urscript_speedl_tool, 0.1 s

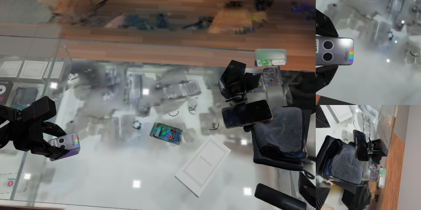R 384 627 184, -13 58 81, 98 -3 18, 103. L -293 767 299, 38 91 13, 33 0 -94, 56. Camera 804, 0 87 50, 100 0 0

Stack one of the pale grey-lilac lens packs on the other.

speedl(in_tool([0.000, 0.000, 0.000, 0.00, 0.00, 0.00]), a=5) # right
rq_move(0) # right
speedl(in_tool([0.000, 0.000, 0.000, 0.00, 0.00, 0.00]), a=5) # left
rq_move(49) # left
